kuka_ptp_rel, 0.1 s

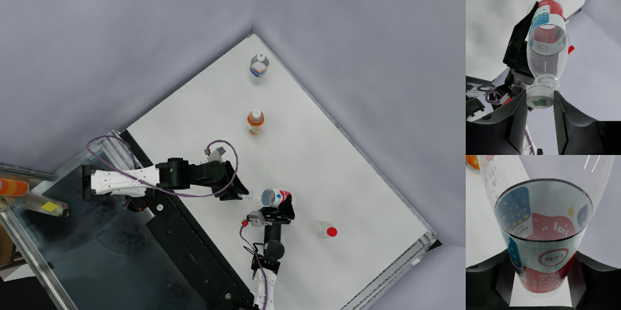R joints 32 96 33 62 -16 -50, 381 -51 160, 68 73 -2, 48 -43 76, 55. L joints -34 73 72 -41 8 -112, 278 51 271, 53 -53 -67, 76 -6 64, 29. Camera 223 27 1247, 11 14 -98, 77 -63 0

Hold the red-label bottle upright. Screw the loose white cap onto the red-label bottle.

R: GRIP(14.1)
L: PTP_REL {A1 -0.17, A2 0.07, A3 -0.17, A4 0.34, A5 -0.19, A6 -0.17}
L: GRIP(0.0)
